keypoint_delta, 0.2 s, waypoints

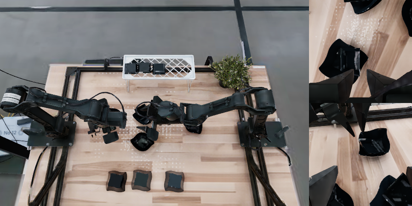R -59 912 336, -87 47 13, 15 1 99, 79. L -198 946 332, 7 97 25, 33 22 -92, 21. Camera 1049, 0 91 41, 100 0 0

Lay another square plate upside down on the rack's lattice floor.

R500500500499500496500500504 L502516505501501496499498505
